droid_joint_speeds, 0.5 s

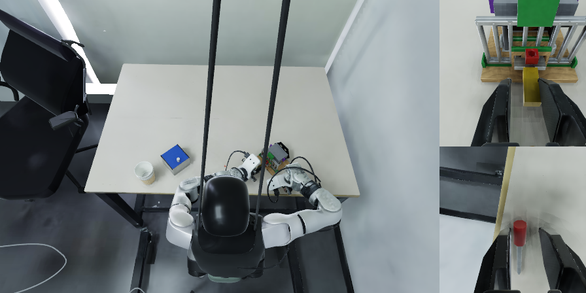R joints -48 -81 59 -12 -4 20 67, 237 -266 16, 2 -9 -100, 98 22 0, 22. L joints -66 12 -75 24 -64 12 17, 332 -154 39, 56 -71 -42, -79 -61 0, 23. Camera -163 33 1019, 51 -1 -86, 1 -100 2

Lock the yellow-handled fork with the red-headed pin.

[0.00, 0.00, -0.01, 0.00, 0.01, 0.01, 0.01, 1.00, 0.07, 0.96, 0.16, -1.07, -0.14, 0.05, -0.19, 0.71]
